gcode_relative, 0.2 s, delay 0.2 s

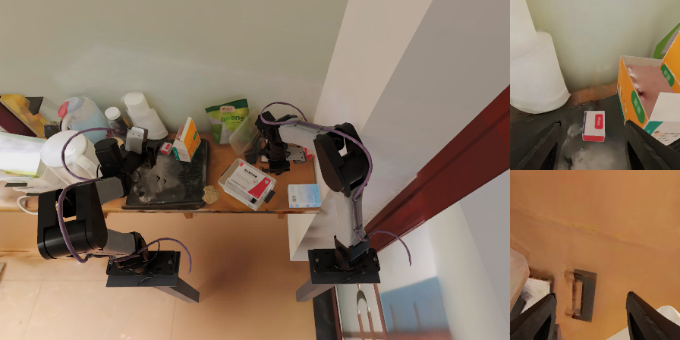R 335 -116 42, 7 -3 -100, -99 -14 -6, 51. L 366 311 143, 87 -29 -39, -31 -95 2, 44. Camera -184 -23 922, 50 -1 -87, -1 -100 1

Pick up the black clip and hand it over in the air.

T1 G91 G1 X-0.6 Y-0.4 Z-3.8 A0.0 B0.0 C0.0 S51.0
T2 G91 G1 X0.0 Y0.4 Z-0.6 A0.0 B0.0 C0.0 S45.3
